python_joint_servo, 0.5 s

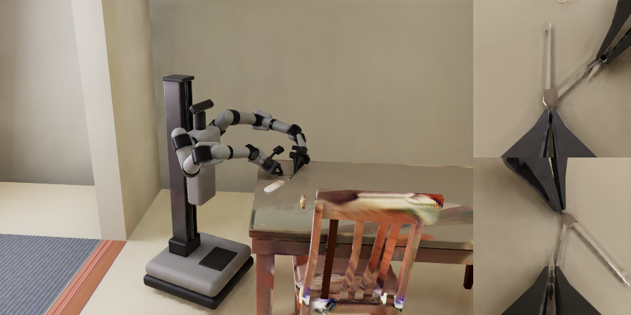R joints 55 155 101 -125 134 23 20, 455 86 760, 48 63 -62, 80 -60 1, 6. L joints -47 67 -36 -108 33 17 -72, 510 153 756, 0 -70 -71, -100 0 0, 3. Torso joints 337. Base. Camera 1169 -1772 1565, -43 83 -34, 89 46 0
right.servo_j([0.956, 2.704, 1.762, -2.183, 2.337, 0.399, 0.348])
right.gripper.move(0.006)
left.servo_j([-0.818, 1.163, -0.632, -1.883, 0.581, 0.295, -1.253])
left.gripper.move(0.003)
torso.move(0.337)
base.move(0.000, 0.000, 0.000)

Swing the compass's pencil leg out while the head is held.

right.servo_j([0.925, 2.705, 1.738, -2.207, 2.346, 0.363, 0.340])
right.gripper.move(0.000)
left.servo_j([-0.814, 1.159, -0.635, -1.881, 0.573, 0.286, -1.251])
left.gripper.move(0.000)
